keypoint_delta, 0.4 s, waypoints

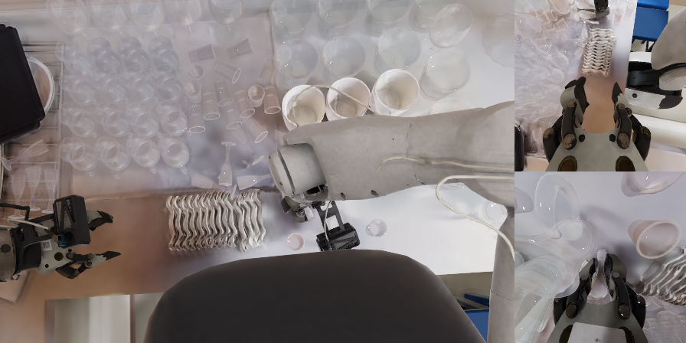R 97 941 126, 10 98 -14, -92 4 -39, 19. L -240 787 53, 74 64 19, 25 0 -97, 44. Camera 954, 0 98 20, 100 0 0

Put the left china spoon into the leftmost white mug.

R500494499483501492518500507 L500500500501500496499500505
